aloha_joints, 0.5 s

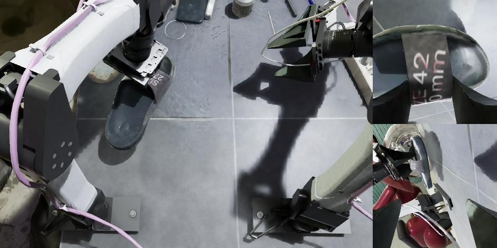R joints -19 114 76 -61 -64 1, 332 -182 124, 22 87 -44, -30 -37 -88, 86. L joints -23 105 83 -70 -15 -84, 303 112 101, 7 26 -96, 87 -48 -7, 48. Camera 1 -3 714, 29 4 -96, 1 -100 -4
[-0.398, 1.834, 1.452, -1.227, -0.264, -1.467, 0.55, -0.327, 1.990, 1.322, -1.061, -1.113, 0.021, 0.99]

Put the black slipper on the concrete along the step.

[-0.188, 1.865, 1.513, -1.236, -0.309, -1.367, 0.06, -0.327, 1.990, 1.322, -1.061, -1.113, 0.021, 1.00]
